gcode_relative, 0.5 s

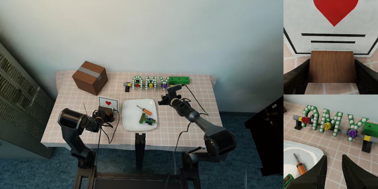R 348 -155 170, 72 29 -63, 37 -93 -1, 25. L 287 222 24, 71 -13 -69, -18 -98 0, 66. Camera -190 -1 1019, 54 -1 -84, 1 -100 2

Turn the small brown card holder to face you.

T1 G91 G1 X0.0 Y0.0 Z0.0 A0.0 B0.0 C0.0 S25.7
T2 G91 G1 X4.8 Y-0.4 Z0.2 A0.0 B0.1 C9.6 S25.1
